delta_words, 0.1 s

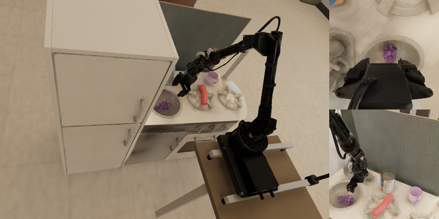R 277 642 585, -19 98 -7, 39 1 -92, 51. Camera 700, 26 78 57, 95 -32 0

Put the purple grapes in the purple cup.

R down 9 near 9 tipnear 1 tipleft 1 open 1
